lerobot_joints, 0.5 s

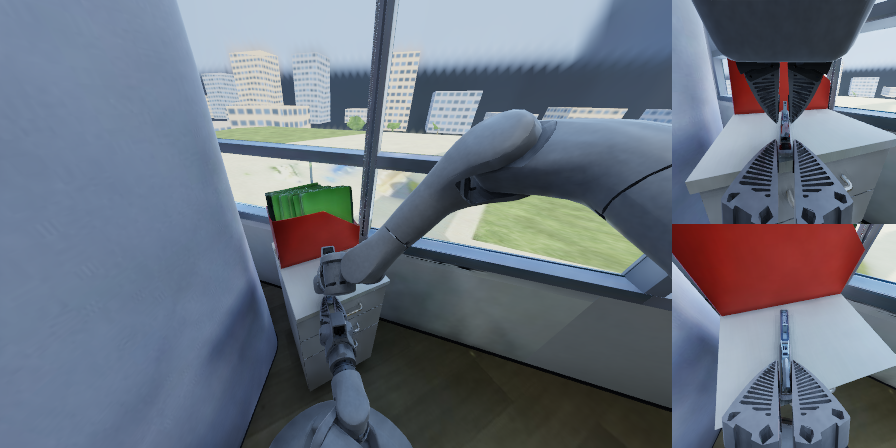R joints 55 -4 -139 -113 154 29 -48, 536 55 57, 58 10 -81, 17 -98 0, 20. L joints 73 -6 33 -87 10 -11 43, 497 45 14, 96 18 -20, 18 -98 0, 26. Base. Camera 50 25 637, 84 0 -54, 0 -100 1
{"right_j1.pos": 55.5, "right_j2.pos": -3.9, "right_j3.pos": -139.1, "right_j4.pos": -113.2, "right_j5.pos": 153.5, "right_j6.pos": 29.1, "right_j7.pos": -47.6, "right_grip.pos": 17, "left_j1.pos": 73.5, "left_j2.pos": -5.7, "left_j3.pos": 32.6, "left_j4.pos": -86.9, "left_j5.pos": 9.5, "left_j6.pos": -11.2, "left_j7.pos": 43.1, "left_grip.pos": 22, "forward.pos": 0.0, "left.pos": 0.0, "turn_left.pos": 0.0}

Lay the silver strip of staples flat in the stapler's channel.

{"right_j1.pos": 55.6, "right_j2.pos": -1.0, "right_j3.pos": -141.5, "right_j4.pos": -113.8, "right_j5.pos": 154.7, "right_j6.pos": 33.6, "right_j7.pos": -45.9, "right_grip.pos": 18, "left_j1.pos": 73.5, "left_j2.pos": -5.7, "left_j3.pos": 32.6, "left_j4.pos": -86.9, "left_j5.pos": 9.5, "left_j6.pos": -11.2, "left_j7.pos": 43.1, "left_grip.pos": 13, "forward.pos": 0.0, "left.pos": 0.0, "turn_left.pos": 0.0}
